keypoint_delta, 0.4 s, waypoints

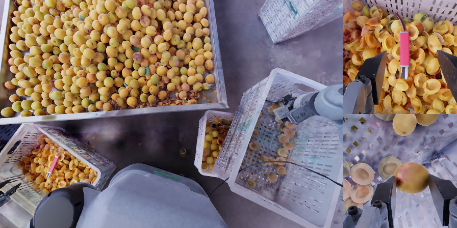R 483 720 166, 9 98 19, -52 -12 85, 33. L -687 743 -169, 16 84 52, 96 0 -28, 50. Camera 1146, 0 98 18, 100 0 0

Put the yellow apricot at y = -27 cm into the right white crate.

R500509499511503484491498517 L500500500504500499496500501
